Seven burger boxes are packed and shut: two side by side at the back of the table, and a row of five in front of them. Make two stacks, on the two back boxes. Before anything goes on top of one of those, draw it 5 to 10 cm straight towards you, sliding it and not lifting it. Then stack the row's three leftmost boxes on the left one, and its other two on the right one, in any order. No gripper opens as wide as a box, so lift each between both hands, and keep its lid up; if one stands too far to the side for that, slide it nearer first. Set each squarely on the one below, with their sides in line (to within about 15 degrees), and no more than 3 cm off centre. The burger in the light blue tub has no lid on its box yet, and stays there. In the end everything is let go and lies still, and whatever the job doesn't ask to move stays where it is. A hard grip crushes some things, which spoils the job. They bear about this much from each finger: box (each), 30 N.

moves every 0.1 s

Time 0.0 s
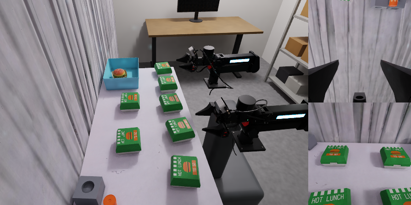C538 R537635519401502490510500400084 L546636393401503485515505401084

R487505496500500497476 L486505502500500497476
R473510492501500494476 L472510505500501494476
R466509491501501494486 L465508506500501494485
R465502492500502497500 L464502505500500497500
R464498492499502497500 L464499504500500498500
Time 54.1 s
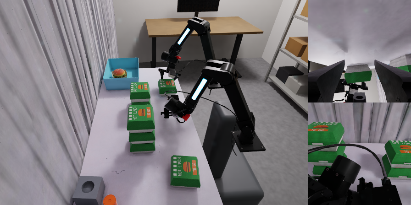C538 R524692549473590465595531504071 L530695470484567573401489489059

R501497459
R501497459
R501498459
R501498460
R501498460497501500500
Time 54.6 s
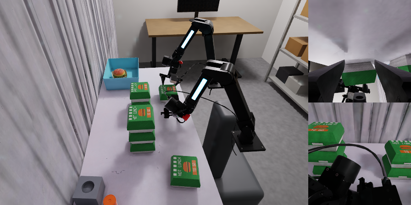C538 R525692530472589464595531504071 L530695470484567573401489489059

R502498460496501500500
R502499460495501500460
R502499460494501501460
R502499460492500501460 L500499502
R502498459490500500471 L500498503
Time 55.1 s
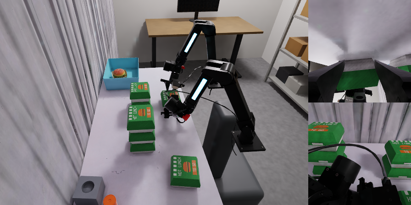C538 R527693513474588460595530503022 L530695470484567573401489489059

R502496464484498500483 L499495510503501501500
R503495468478496499494 L498491516505502502500
R503494472476495499500 L498488521506503503500
R502493472475495500500 L498488521506504503500
R499481474479495502500 L499480520506504503500
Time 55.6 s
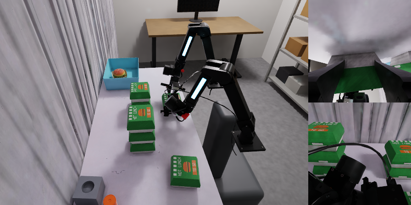C538 R528695505477578441596527498010 L529694473484565574401488489059

R500469473481494502500 L499468520507505503500
R500459475483494502500 L499459519507505503500
R501454475483494501500 L500455518507506502500
R504464475484494501500 L502465518507506502500
R506475474484494501500 L504476517507506502500
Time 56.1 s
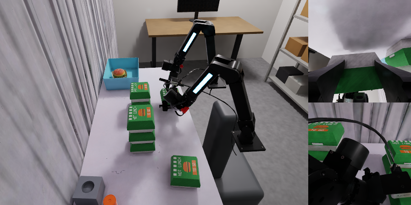C538 R525686505476576440596529497010 L527685474483566573402487488059

R507482474485494500500 L505483517508506502500
R506482475485494501500 L505483518508506502500
R506482475485495501500 L505483518508506502500
R506482475485495501500 L504483518508506502500
R506482475485495501500 L504483518508506503500
R506482475485495500500 L504483518508506503500
R506482475485495500500 L504483518508506503500
R498466476485494500500 L497467520509507502500
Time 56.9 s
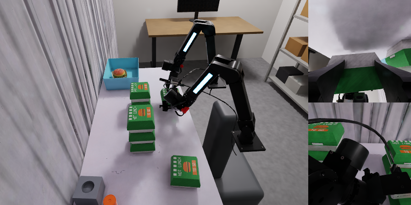C538 R525685505476576439596528498010 L527685474483566573401488488059

R490450477484494501500 L490450522510507503500
R485439478484494502500 L486439523511507503500
R488440477484494500500 L488438524512508502500
R491440476484494499500 L491441523511508501500
R491439475483494499500 L492441523511508501500
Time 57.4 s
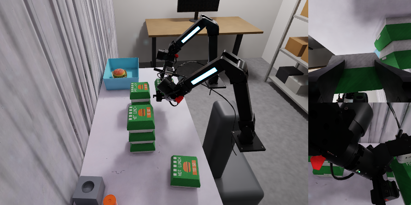C538 R515667507475576440595530498010 L517666476481563575402487487059

R489441475483494499500 L490441524511509501500
R487443474483494499500 L488443524511509501500
R482453472483493499500 L484454523511509501500
R478461471483493498500 L481465523511509501500
R489472470483493498500 L491475521510508500500
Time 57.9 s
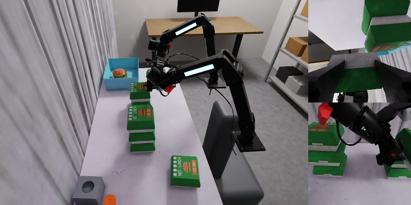C538 R502653509475575439596529498010 L505652478481560578402487487059

R488477469483493499500 L491480521509508501500
R481479468484493500500 L484483522508508501500
R473480467484493501500 L477485522509508502500
R474480466484493500500 L478486522509509501500
R475481466484494499500 L479487523509509501500
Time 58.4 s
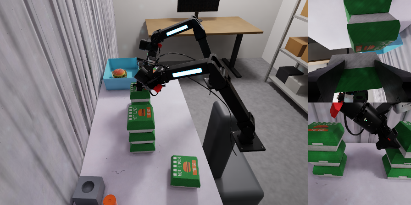C538 R488652509476575439595530498010 L490651478482559579402487487059

R477481465484494499500 L481487523509508500500
R488481465484493499500 L493487522508508500500
R492484464484493499500 L497490523508508500500
R492485465484493499500 L497491523508508501500
R491486464484493500500 L497492523508508501500
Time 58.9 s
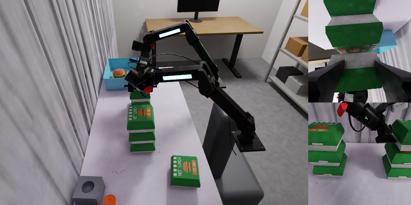C538 R477654509476575438596529498010 L480653478482558579402487487059

R497484464484493500500 L502491523508509501500
R502486464485493500500 L507492523508509501500
R506487464485493500500 L511494523508508501500
R506489464485493500500 L512495523507508501500
R506489464485493500500 L511495523507508501500
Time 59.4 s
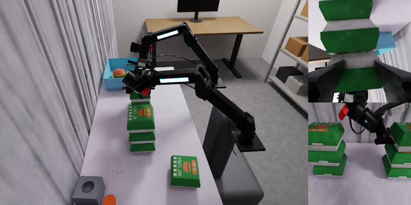C538 R476657509477575438596528498010 L478656478482558580402488487059

R505490464485493500500 L511494524508508501500
R505490465485493501500 L511495524508508502500
R505489465485493501500 L512493524508508502500
R506487465485493500500 L513491524507508501500
R507486466486494500500 L513489523507508501500
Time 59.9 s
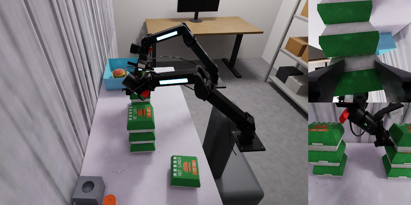C538 R475658509477574437596529498010 L477658478482557580402487487059

R507486467486494500500 L513489523507507501500
R507485467486494500500 L513489523507508501500
R507484467486493500500 L513488523506508501500
R507484467486493500500 L513487523506507501500
R507484467486494500500 L513488523506507501500
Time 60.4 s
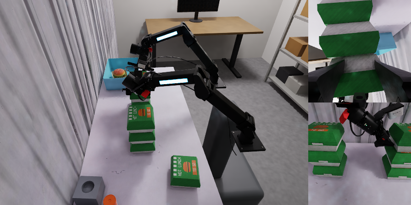C538 R475659508477574437596529498010 L478658478482557580402487488059

R507484467486494500500 L512489523506507501500
R507484467486494500500 L512488523506507501500
R507484468486494500500 L512488523506507501500
R504486481490495500500 L510491510504505500500
R502488495493497500500 L508494498502503499500
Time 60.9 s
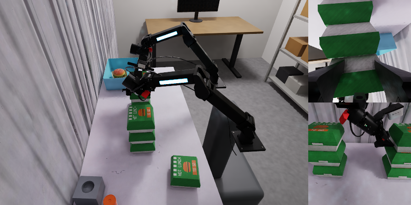C538 R476659508478574436596528499010 L478658478483557580402488488059

R501490508495498500500 L507497486500501498500
R498492520499500502500 L504499477498499498500
R510495522502502502500 L514500481497498499500
R525497515 L526499488497498500500
R532495506501500501540 L533495499497499502512
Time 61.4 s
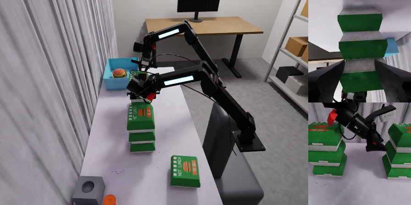C538 R482657515478574436596527498017 L487659471485559579401492488061

R531494505500499502540 L534492505498499503512
R532495505500500502537 L534494504498499502508
R533496505499500501518 L533496502
R532494504499500502507 L533495502
R532495504 L533495503
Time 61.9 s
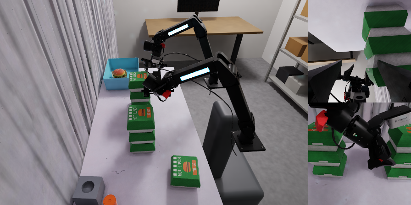C538 R498656517478574437596527498060 L506657473485561578401491489071

R533495501 L533495501498498502500
R533495500 L533495498497498502500
R529496493498499501500 L529497487497498502500
R526498487 L525499479496498503500
R518500479498498500500 L516502469495498503500
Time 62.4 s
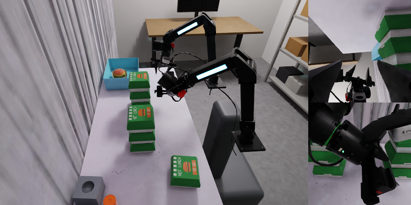C538 R513656516478574437596527499060 L522656469484563576401489488071

R512501474497499500500 L508502464495499504500
R507502472497499499500 L503504460495500504500
R504502473497500499500 L503505461494500503500
R503501472497500499500 L504505462495501503500
R504502472497500499500 L504504462495501503500
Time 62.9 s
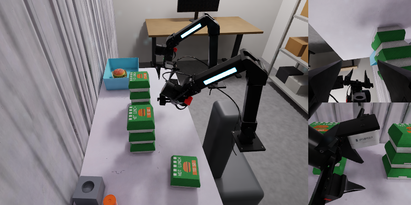C538 R517658504482574435597525501060 L523659451480568571402484488071

R504502473 L505504461495501503500
R503502473497500499500 L505504462495501503500
R503502473 L505504462495502502500
R503503473498500499500 L505505462495502502500
R504503474498500499500 L506504462495502502500
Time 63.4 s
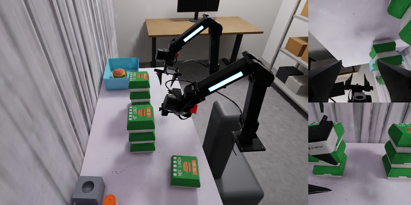C538 R519661491485573433597522502060 L525662433478572566403480490071

R503503474498501499500 L506503462495502503500
R504503474498501499500 L506504462495501503500
R503502474498500499500 L506505462495501502500
R502502474 L506505462494501502500
R503504474498500499500 L506506461494502502500
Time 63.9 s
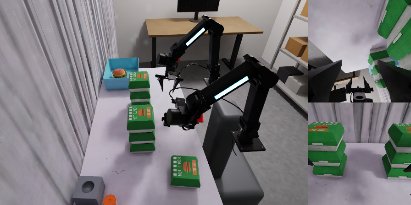C538 R521664480487572432598520503060 L526664415475575561404475491071

R503504474 L505506461494502502500
R503503474498500499500 L505506461494501501500
R503503473498500499500 L506505461494501501500
R504503473497500499500 L507506461494502501500
R504503474497500499500 L507506462495502501500
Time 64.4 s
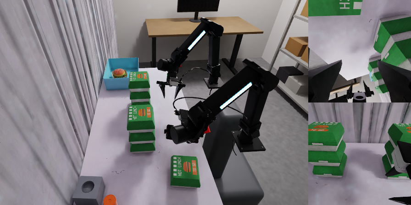C538 R524667468490572431599517504060 L528667396472578555405470493071

R503503474 L507506462495502501500
R503503473498500499500 L507506462495501501500
R503503473 L507506462494501501500
R502502473498500499500 L507505462494501500500
R500500472497500500500 L507505462495502500500
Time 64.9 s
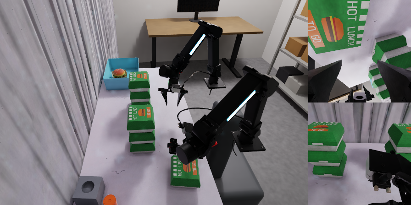C538 R527670456494571430599513505060 L529669378469581549406466496071

R500500472497500500500 L507506463495502500500
R501500472497500500500 L508506463495502500500
R501500472497500500500 L508506463495501500500
R501500472 L508506463496501500500
R501500474497500500500 L508506466496501499500
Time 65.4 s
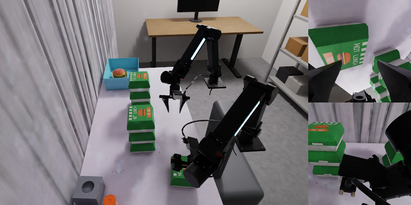C538 R529673445496570429599511506060 L531672359466583543407463498071

R500499477 L507505472496501499500
R500498481498501500500 L507503478497501499500
R499496487 L506502488
R498496489 L506502491
R498496489498500501500 L505502491499501498500
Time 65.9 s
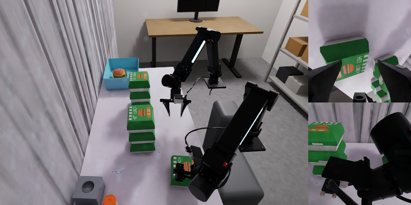C538 R530675439497570429599509505060 L531674350465584540408461501071

R499496488 L505502490
R499496490 L506502491
R498496491497500501500 L506502492
R498496491 L505502494499500498500
R499495490 L505502494
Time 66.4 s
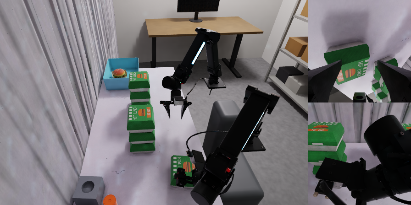C538 R530676436497570428600509505060 L532674346464585539408461501071

R500495490 L505502493
R499495493 L504501495
R497495495 L505501499
R497495496 L505500501
R497495496 L505500501
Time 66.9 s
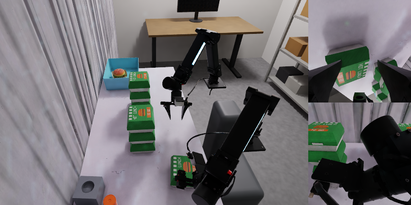C538 R531676435498569428599509505060 L532675344464585538408460502071

R498495496 L505501502
R498495496 L504501501
R498496497 L503500501
R499496498 L502500501
R499497499
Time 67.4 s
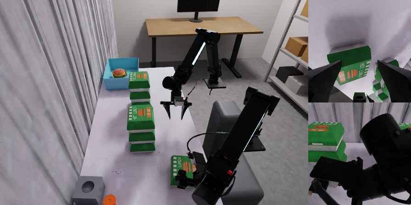C538 R530675434497568427599510505060 L533675344466586539407462502071

hold
hold
hold
R501511495 L501510500
R501521490 L502519501
R501533492 L501529501
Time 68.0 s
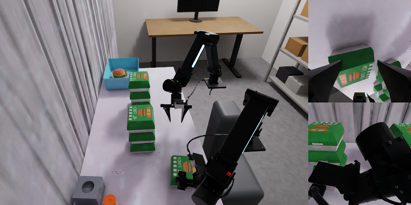C538 R530679432497568427599510505060 L534679345467586539407463501071

R499536497 L500533500
R499537501 L500534500
R500538502 L500533502
R500527502 L499522512498499501500
R500515502 L498511522499498501500
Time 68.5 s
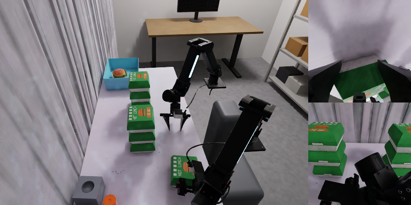C538 R530694431497568427599510505060 L536693349467586539407464501071

R501505501 L498502530499493501500
R501504502 L500498532499489502500
R502504503 L501498536500488501500
R502504503 L499498535500489502500
R502504503 L495498535500493502500
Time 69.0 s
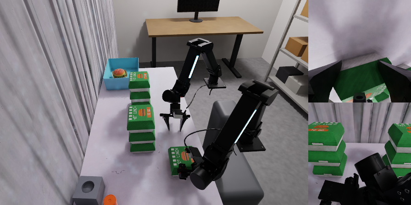C538 R530694431496567426599511505060 L537693366462586533407464489071

R503504503 L494498535500497502500
R502504503 L493497537
R501502501 L493498537
L493498537502499502460
L493499537504499502460
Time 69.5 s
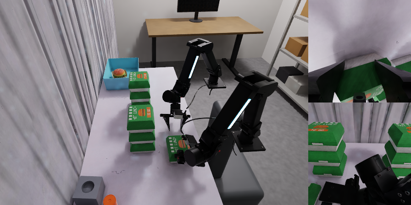C538 R530695431497568427599510505060 L535693383462586533408463489050

R501499497499499500500 L494499536509500502460
R501497495 L494499536513501503470
R502493488497497500500 L495498532518502503482
R502489481495496501500 L497497530521503503493
R503487478493496501500 L497496527522503503500
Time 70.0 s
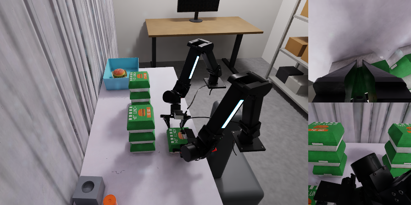C538 R530694428498567426599511506060 L535695396462578550408466483011

R504487478493496501500 L497494526523504504500
R503476478492495502500 L496483525520504505500
R502465478492494503500 L496472525518504505500
R502456479492494502500 L496462524515504504500
R502451480491493502500 L497456524515504504500
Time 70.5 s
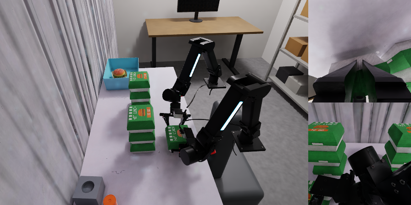C538 R529688427496568426599510505060 L532690396461573556408466480010

R505461481491493502500 L500466525515504503500
R507473482491493501500 L501478526515504503500
R508481482491493501500 L503485526514504502500
R507481481491493501500 L502485526514504503500
R507480481491493502500 L502485525514504503500
R507480481491493502500 L502485525514504503500
R507480481491493502500 L501485525514504503500
R506480481491493502500 L501485525514504503500
R502462482489493502500 L496466526514504503500
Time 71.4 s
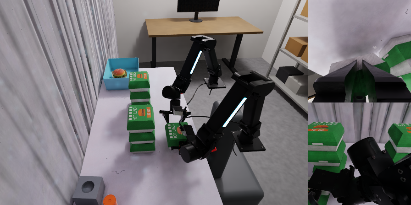C538 R529685428496568427599510505060 L532686396461572557408466480010

R499444482487492501500 L492447527514505503500
R496431482485492501500 L488435527514505504500
R498430482485491501500 L490436528515504502500
R500433484486491500500 L492437529516504501500
R501433484486491500500 L492436530516505501500
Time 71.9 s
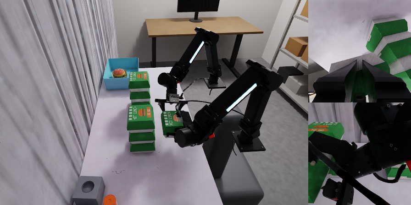C538 R522663427496561421599511503060 L525664396460572557409464481010

R501432484486491501500 L492436530515505501500
R502432485486490501500 L492435531515505501500
R503433485486490500500 L492436531516506501500
R503433485486490500500 L492436532516506501500
R498439484486490500500 L485443532515506501500
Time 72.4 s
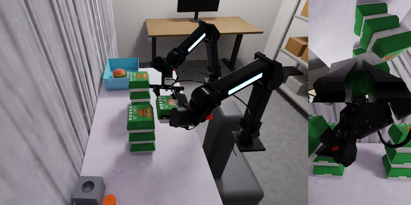C538 R515641428496554416599511503060 L518640397459571557409463481010

R492445485486490500500 L479449533515506501500
R485460483487490500500 L472464533515507501500
R483472482489490500500 L469475533515507500500
R495481483491490501500 L482483533515507500500
R495484483491490501500 L482484534515507500500
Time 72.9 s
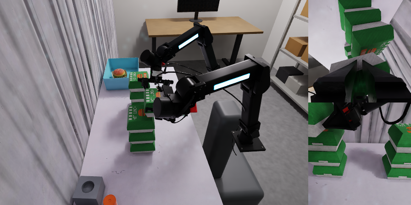C538 R502633427498548412599510503060 L505633396460571558409464480010

R488484481491490502500 L474483533514508501500
R481486481490491502500 L465485535514508502500
R484488482491491501500 L468487536514508501500
R497486482492491501500 L482486536514508501500
R501488481492490501500 L486487536514508501500
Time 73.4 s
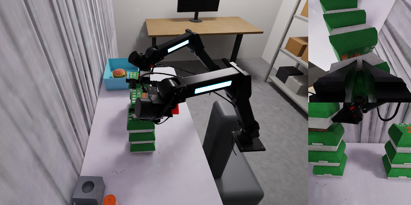C538 R488633427498544410599511503060 L491634396460570559409464481010

R501489480492490501500 L486488536514508502500
R500492481493491501500 L484490537514508502500
R506492482494492500500 L489488538514508501500
R511494482494492501500 L496489538513508502500
R516496482494491501500 L500491537513508502500
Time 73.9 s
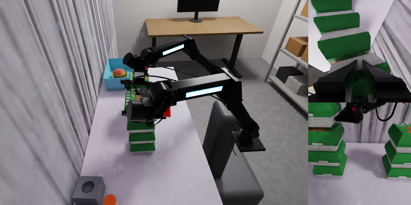C538 R482635426498542409599511503060 L485636395461571559408466481010

R516497481494491501500 L501492537513508502500
R516498482494492501500 L500491537513508503500
R516499482495492501500 L500492537513508503500
R516498482495492502500 L500491537513508504500
R516496482495492502500 L500489537513508504500
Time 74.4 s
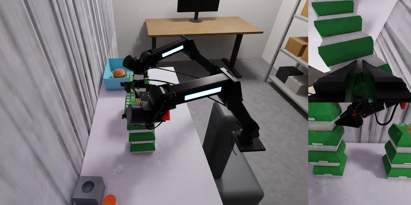C538 R482638426499541409599511504060 L485640396461570560408466481010

R516495482495492501500 L500487536513508503500
R516493482495492501500 L500485535512507503500
R516492482495492501500 L501484535512507503500
R516492482495492501500 L501485535512508503500
R516491482495492501500 L501485535512508503500
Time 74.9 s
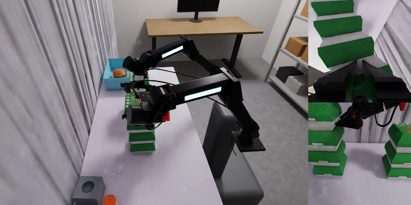C538 R482639426499541409599511504060 L485641396461570560408466480010

R516491482495492501500 L501484535512508503500
R516491483495493501500 L501484535512508503500
R516491483496493501500 L501484535512508503500
R516491483496493501500 L501484535512508503500
R517491483496493501500 L501484535512508503500
